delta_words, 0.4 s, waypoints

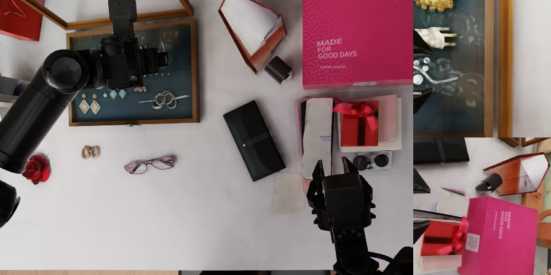R 40 701 -65, -11 76 64, 99 0 16, 33. L -360 839 174, 0 98 21, 100 0 3, 39. Camera 876, -27 96 -2, 96 27 0

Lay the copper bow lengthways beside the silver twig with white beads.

R right 0 close 1 L left 28 up 47 near 29 cw 9 open 1
